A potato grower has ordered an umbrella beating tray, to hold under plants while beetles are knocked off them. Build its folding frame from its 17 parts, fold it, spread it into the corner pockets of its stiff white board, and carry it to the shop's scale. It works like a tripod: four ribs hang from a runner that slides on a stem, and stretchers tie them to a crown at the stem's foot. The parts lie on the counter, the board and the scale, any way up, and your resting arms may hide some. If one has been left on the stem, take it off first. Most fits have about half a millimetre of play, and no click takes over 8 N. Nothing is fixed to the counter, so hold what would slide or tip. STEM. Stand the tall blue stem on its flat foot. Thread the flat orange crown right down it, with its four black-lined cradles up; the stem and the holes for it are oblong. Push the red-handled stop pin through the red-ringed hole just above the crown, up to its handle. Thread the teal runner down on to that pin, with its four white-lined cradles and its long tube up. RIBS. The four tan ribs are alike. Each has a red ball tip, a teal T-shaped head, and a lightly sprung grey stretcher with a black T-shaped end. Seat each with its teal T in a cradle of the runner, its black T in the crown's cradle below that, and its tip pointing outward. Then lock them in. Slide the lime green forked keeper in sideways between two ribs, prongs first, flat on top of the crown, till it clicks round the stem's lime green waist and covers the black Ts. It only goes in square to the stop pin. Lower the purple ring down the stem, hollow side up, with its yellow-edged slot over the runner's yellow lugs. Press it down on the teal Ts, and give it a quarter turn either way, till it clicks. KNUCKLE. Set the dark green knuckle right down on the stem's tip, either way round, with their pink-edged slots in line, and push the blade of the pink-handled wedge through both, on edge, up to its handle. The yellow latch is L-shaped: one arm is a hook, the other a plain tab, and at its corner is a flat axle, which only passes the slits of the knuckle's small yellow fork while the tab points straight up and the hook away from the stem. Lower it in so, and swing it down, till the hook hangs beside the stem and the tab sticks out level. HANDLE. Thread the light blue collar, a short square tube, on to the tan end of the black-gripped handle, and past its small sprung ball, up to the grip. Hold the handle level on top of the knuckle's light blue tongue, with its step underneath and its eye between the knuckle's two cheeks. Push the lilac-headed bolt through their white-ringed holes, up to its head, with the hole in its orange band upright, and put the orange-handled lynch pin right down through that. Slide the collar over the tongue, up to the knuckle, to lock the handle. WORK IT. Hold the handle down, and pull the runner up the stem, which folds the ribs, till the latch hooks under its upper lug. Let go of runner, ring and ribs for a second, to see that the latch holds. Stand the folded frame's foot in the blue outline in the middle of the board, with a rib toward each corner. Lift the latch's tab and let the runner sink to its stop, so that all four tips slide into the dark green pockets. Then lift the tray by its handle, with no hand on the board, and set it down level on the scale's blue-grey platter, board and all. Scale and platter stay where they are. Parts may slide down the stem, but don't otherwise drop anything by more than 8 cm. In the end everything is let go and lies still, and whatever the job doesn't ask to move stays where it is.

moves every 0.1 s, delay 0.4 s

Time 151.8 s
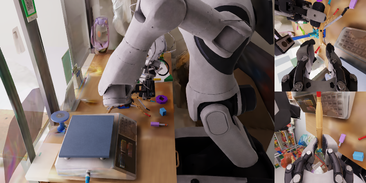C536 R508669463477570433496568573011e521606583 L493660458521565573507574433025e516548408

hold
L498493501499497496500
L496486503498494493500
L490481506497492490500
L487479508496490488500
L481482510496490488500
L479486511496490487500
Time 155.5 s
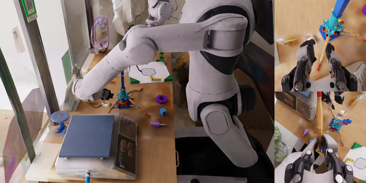C536 R500637497460585466449510585011e530551591 L465684493525564573594501467025e504588436

R480505530501513495490e509495506
R477507529499514495490e508494504
R478507526500513497490
R478509523500512497490
R477512524499513495490
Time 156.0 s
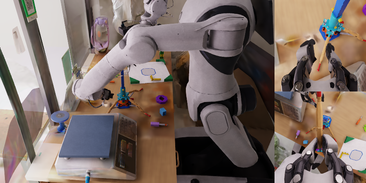C536 R493637511459588476464508593011e535546595 L465685494525564573594501467025e504587437

R479513523499512495490e498499496
R479516520500512495490e495497491
R475517520501512495490
R474518519500512495490
R476522515500512494490
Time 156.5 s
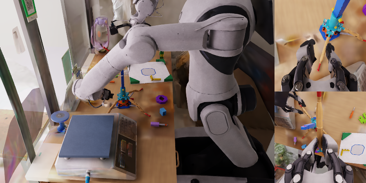C536 R483641523462591484486511598011e536547596 L465685494525564573594501467025e504587437

R476525513501511493490e482509480
R476527512502511493490e481508477
R477528508502511493490 Le500499506
R479531503501511491490 Le500499506
R481531501500510492490 L500501498
